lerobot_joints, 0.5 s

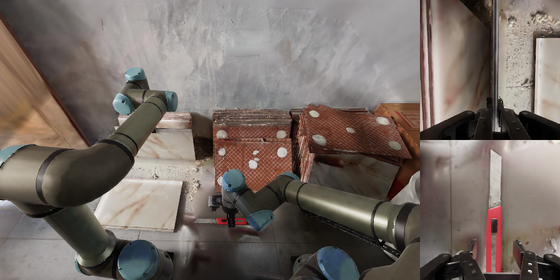R joints 127 -96 137 -131 -90 126, 200 6 63, 0 0 -100, 100 2 0, 56. L joints 84 -81 93 -103 -90 -93, 563 385 233, 0 0 -100, -100 5 0, 8. Camera -128 58 930, 67 4 -74, 4 -100 -3
{"right_j1.pos": 126.5, "right_j2.pos": -95.8, "right_j3.pos": 136.8, "right_j4.pos": -130.9, "right_j5.pos": -89.9, "right_j6.pos": 126.2, "right_grip.pos": 64, "left_j1.pos": 84.0, "left_j2.pos": -80.6, "left_j3.pos": 93.4, "left_j4.pos": -103.5, "left_j5.pos": -89.9, "left_j6.pos": -92.6, "left_grip.pos": 10}

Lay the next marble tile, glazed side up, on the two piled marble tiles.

{"right_j1.pos": 126.5, "right_j2.pos": -95.8, "right_j3.pos": 136.8, "right_j4.pos": -130.9, "right_j5.pos": -89.9, "right_j6.pos": 126.2, "right_grip.pos": 64, "left_j1.pos": 84.3, "left_j2.pos": -79.3, "left_j3.pos": 86.7, "left_j4.pos": -92.3, "left_j5.pos": -90.3, "left_j6.pos": -92.2, "left_grip.pos": 0}
